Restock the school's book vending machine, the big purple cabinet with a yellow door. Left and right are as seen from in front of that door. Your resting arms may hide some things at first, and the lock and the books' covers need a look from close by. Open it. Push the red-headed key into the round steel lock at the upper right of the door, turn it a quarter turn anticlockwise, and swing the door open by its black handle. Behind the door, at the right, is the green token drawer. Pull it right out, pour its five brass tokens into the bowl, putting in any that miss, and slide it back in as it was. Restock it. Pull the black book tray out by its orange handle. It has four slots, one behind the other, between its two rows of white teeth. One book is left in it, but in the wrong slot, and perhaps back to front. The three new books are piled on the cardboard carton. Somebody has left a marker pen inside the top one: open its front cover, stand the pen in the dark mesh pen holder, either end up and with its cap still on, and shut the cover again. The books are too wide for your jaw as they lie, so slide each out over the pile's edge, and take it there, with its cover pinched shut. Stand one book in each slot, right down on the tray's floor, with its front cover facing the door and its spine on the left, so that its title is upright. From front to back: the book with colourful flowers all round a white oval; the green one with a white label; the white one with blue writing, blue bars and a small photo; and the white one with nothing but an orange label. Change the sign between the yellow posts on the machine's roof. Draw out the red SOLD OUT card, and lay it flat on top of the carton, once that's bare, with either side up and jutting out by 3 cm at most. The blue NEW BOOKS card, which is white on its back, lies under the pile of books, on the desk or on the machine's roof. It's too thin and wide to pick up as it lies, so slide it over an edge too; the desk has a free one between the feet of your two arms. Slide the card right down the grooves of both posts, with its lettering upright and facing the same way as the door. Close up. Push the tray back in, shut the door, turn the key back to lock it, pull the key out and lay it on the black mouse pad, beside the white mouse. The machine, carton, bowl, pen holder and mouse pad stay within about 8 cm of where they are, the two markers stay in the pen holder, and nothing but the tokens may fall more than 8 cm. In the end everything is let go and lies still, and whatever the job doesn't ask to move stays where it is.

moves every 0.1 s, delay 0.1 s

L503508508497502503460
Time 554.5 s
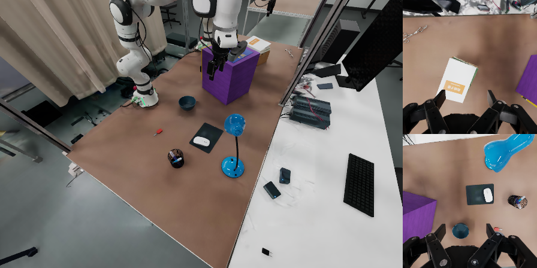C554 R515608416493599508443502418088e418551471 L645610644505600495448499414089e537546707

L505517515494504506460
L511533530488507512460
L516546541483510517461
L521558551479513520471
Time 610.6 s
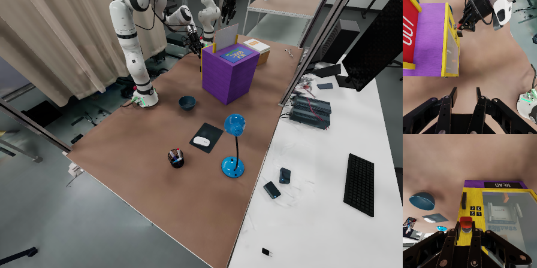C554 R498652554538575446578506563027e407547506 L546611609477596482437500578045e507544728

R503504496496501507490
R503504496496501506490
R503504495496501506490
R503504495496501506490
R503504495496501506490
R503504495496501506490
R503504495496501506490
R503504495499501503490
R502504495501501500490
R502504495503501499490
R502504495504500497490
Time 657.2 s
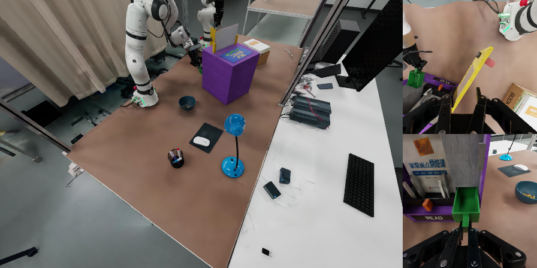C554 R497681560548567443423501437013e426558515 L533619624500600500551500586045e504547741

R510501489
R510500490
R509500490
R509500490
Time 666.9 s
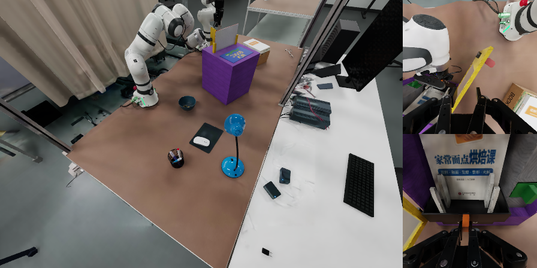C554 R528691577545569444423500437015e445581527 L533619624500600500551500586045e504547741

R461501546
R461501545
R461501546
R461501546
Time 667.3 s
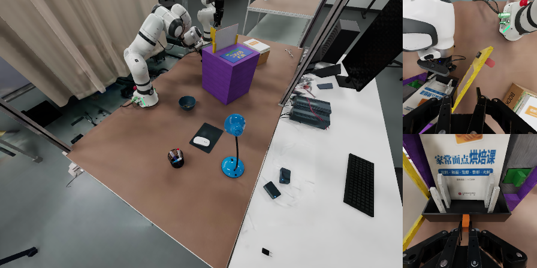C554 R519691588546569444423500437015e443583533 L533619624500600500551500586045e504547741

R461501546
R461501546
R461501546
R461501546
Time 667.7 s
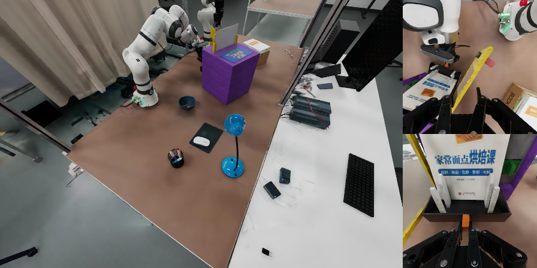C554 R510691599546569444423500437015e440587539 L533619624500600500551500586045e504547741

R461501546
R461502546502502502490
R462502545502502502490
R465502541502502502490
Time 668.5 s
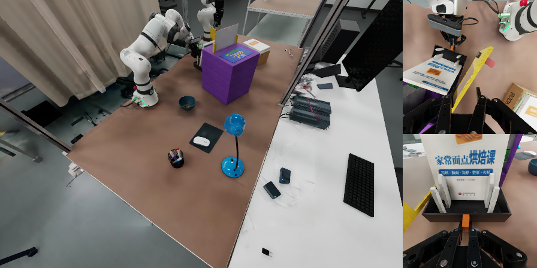C554 R494691619547569444423501436015e432597552 L533619624500600500551500586045e504547741

R482502519502502503490
R484502517502502503490
R486502515502501503490
R486502515502501504490
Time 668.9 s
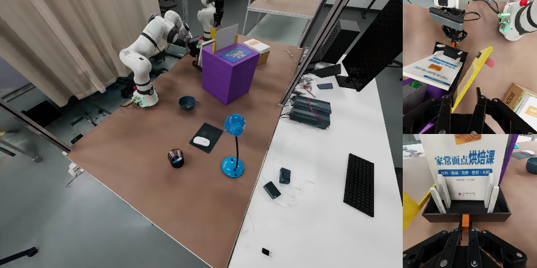C554 R492691622547568444422501437015e430600554 L533619624500600500551500586045e504547741

R486502515502501504490
R486502515502501504490
R486502514502501504490
R488502513502500504490
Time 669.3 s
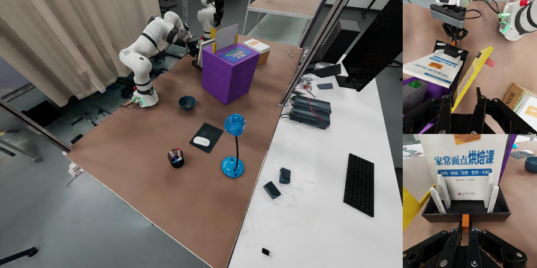C554 R490691624546568443422501437015e429602556 L533619624500600500551500586045e504547741

R489502511502500504490
R492502507502500504490
R495502504502500504490
R496502502502500504490
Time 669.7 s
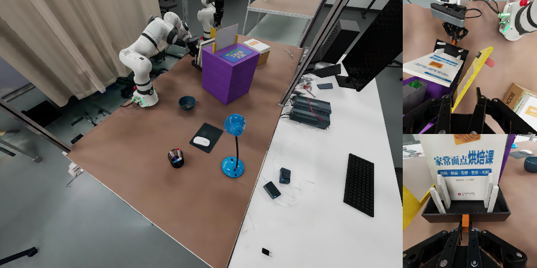C554 R490691625546568443422501438015e428603556 L533619624500600500551500586045e504547741

R498502500502500504490
R498502501502500504490
R498502501502500504490
R498502501502500504490
R498502501502500504490
R498502501502500504490
R498502500502500504490
R498502500502499503490
R498502500
R498502500
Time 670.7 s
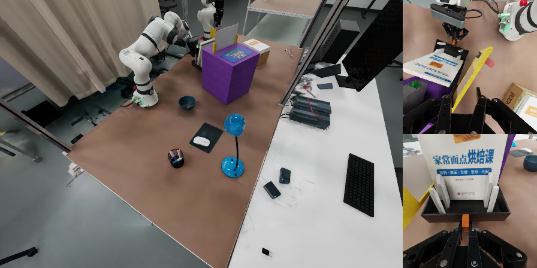C554 R490691625544570444421500438015e429603556 L533619624500600500551500586045e504547741

R498502500
R498502500
R498502500
R498502500
R500501502 L494500496499493500500
R501501503 L489501491499486500500
R501501503 L480502483499475500500
R501501503 L472503475499467501500
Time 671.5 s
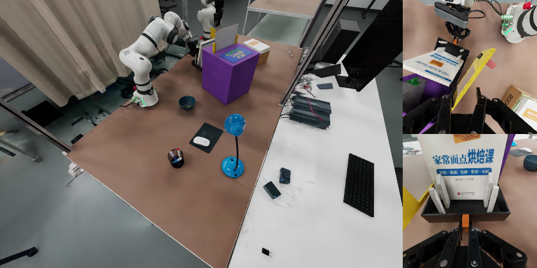C554 R490691625544570444421500439015e429603556 L532619624501600501544499590045e504547740

R501501503 L468504469499461501500
R501501503 L467504466499459502500
R501501503 L468504464498458502500
R501501503 L468504463498457502500
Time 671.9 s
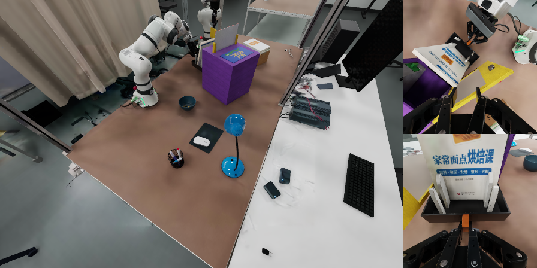C554 R490691625544570444421500439015e429603556 L524620618502600502508498600045e502546735

R501501503 L468505463497457502500
R501501503 L467505463497457502500
R501501503 L469504465497460502500
R501501503 L471504467497463502500
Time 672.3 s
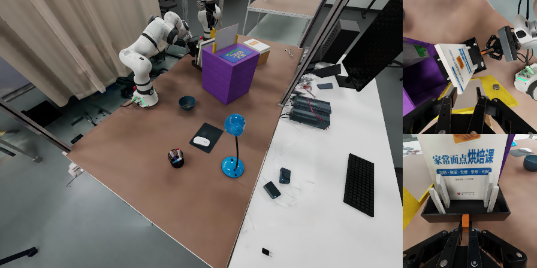C554 R490691625544570444421500439015e429603556 L515621610502600502466498594045e502545728

R501501503 L477503472497471502500
R501501503 L482503476497478503500
R501501503 L489502482497486503500
R501501503 L493502486497492503500
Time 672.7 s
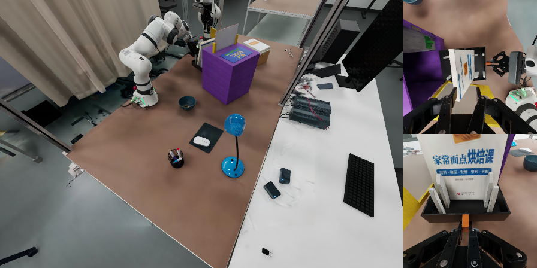C554 R490691625544570444421500439015e429603556 L509621605502600503442499581045e502545723

R501501503 L495502489497496502500
R501501503 L495502491497497502500
R501501503 L495502492497498502500
R501501503 L495502492497498502500
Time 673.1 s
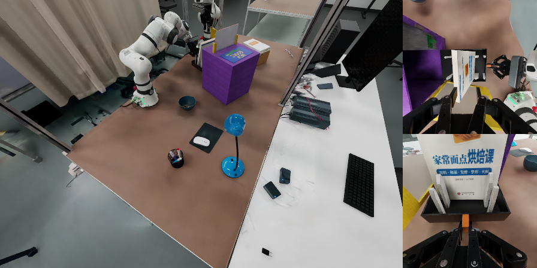C554 R490691625544570444421500439015e429603556 L508621603502600502438499579045e503544722

R501501503 L496502493497499502500
R501501503 L498502496
R501501503 L499502498
R501501503 L500502500
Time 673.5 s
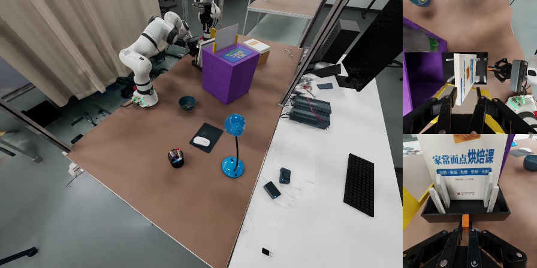C554 R490691625544570444421500439015e429603556 L507621601500600500437500578045e502544721

R501501503 L500502501
R501501503 L500502502
R501501503 L501501502
R501501503
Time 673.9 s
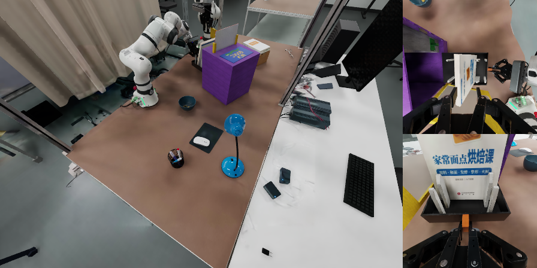C554 R490691625544570444421500439015e429603556 L507622601500600500437500578045e502544721

R501501503
R501501503
R501501503
R501501503
R501501503 L505507496504501503500
R501501503 L509515490509501507500
R501501503 L514524484514501511500
R501501503 L517530477518501514500
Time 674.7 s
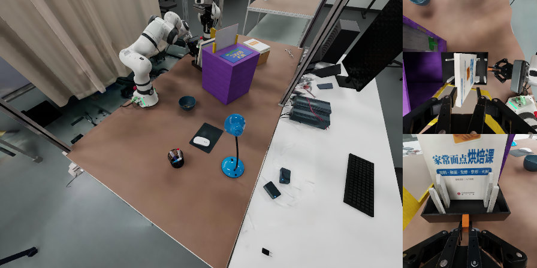C554 R490691625544570444421500439015e429603556 L509624601498600502437497578045e504544718

R501501503 L515526477518501514500
R501501503 L513520479516501512500
R501501503 L509510485511502507500
R501501503 L505502492508502503500
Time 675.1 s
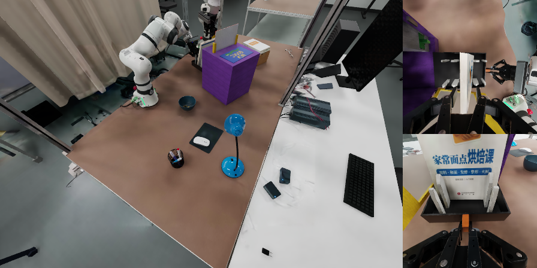C554 R490691625544570444421500439015e429603556 L512633596485598514438480576045e514544705

R501501503 L503496497505502501500
R501501503 L503493501504502499500
R501501503 L502499504504502499500
R501501503 L501507506504502498500
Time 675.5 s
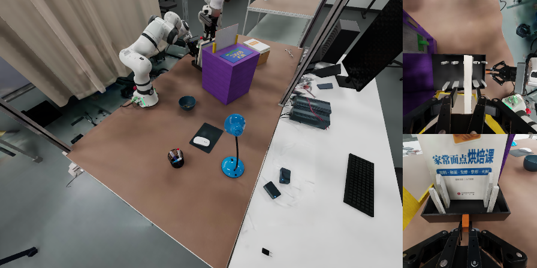C554 R490691625544570444421500439015e429603556 L513634593482597516439476575045e518545700

R501501503 L499514506504501499500
R501501503 L498520507503501499500
R501501503 L497523507503501499500
R501501503 L497524505
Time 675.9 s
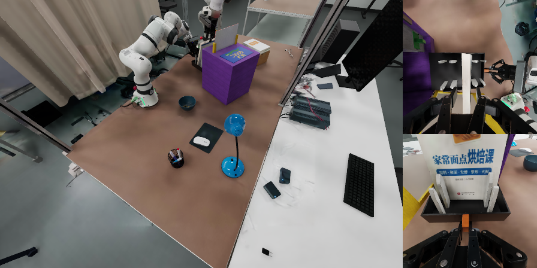C554 R490691625544570444421500439015e429603556 L512636595482597519439474575045e518545699

R501501503 L498522502
R501501503 L499519500
R501501503 L500514499
R501501503 L500509499
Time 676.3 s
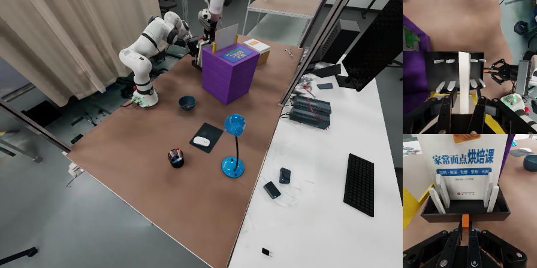C554 R490691625544570444421500439015e429603556 L512641597482596521440473575045e518545699

R501501503 L500507498499500498460
R501501503 L500506498499500498460
R501501503 L501506498499500498460
R501501503 L501505499499500498470
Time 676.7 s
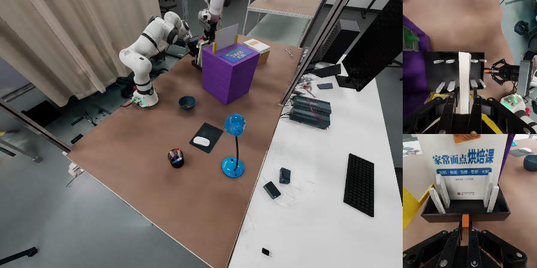C554 R490691625544570444421500439015e429603556 L511641597482596520440473575026e518545699

R501501503 L501505499500500499479
R501501503 L500504500500500499482
R501501503 L500504500500500499482
R501501503 L500504500500500499482
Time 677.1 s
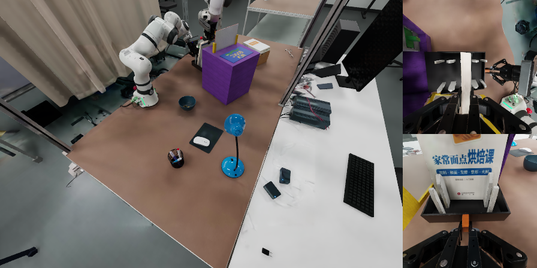C554 R490691625544570444421500439015e429603556 L512642596483597520440474575019e518545699

R501501503 L500504500
R501501503 L500504501
R501501503 L499504501
R501501503 L499504501
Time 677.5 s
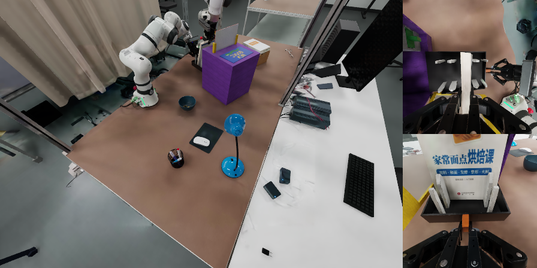C554 R490691625544570444421500439015e429603556 L512642596484597520440475576019e518545699

R501501503 L499504501
R501501503 L499504501
R501501503 L499504502
R501501503 L499504502
R501501503 L499504502
R501501503 L499498501
R501501503 L500492501
R501501503 L501482500
R501501503 L501473499500499500490
R501501503 L502459498498499498490
R501501503 L504445497496499497490
R501501503 L506433497495499496490
R501501503 L507426497494499495490
R501501503 L508425498494499495490
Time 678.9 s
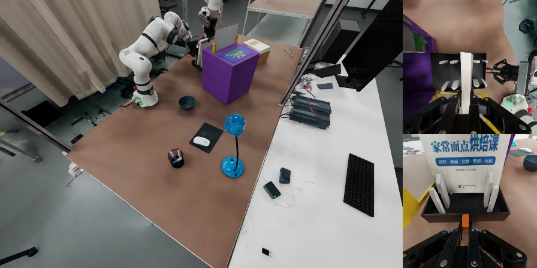C554 R490691625544570444421500439015e429603556 L512634594487598516439479577019e517545701

R501501503 L508426499495499495490
R501501503 L510431496496500495490
R501501503 L511435493498500495490
R501501503 L513445482502499494490
